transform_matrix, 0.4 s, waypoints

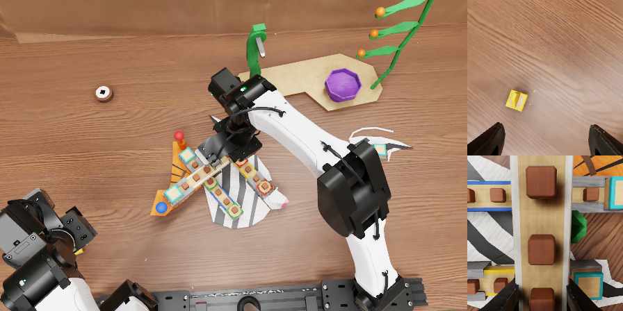R 337 43 97, -11 25 -96, 80 59 6, 31. L 164 378 184, 41 28 -87, 57 -82 0, 60. Camera 44 46 888, 34 -2 -94, -6 -100 0
right matrix: -0.583 0.804 -0.115 0.337 0.766 0.592 0.253 0.043 0.271 0.060 -0.961 0.097; gripper: 0.031
left matrix: 0.711 0.572 0.409 0.164 0.497 -0.820 0.285 0.378 0.498 0.001 -0.867 0.184; gripper: 0.060

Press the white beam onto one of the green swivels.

right matrix: -0.579 0.809 -0.101 0.338 0.773 0.584 0.247 0.043 0.259 0.064 -0.964 0.118; gripper: 0.000
left matrix: 0.711 0.572 0.408 0.164 0.497 -0.820 0.284 0.378 0.498 0.001 -0.867 0.184
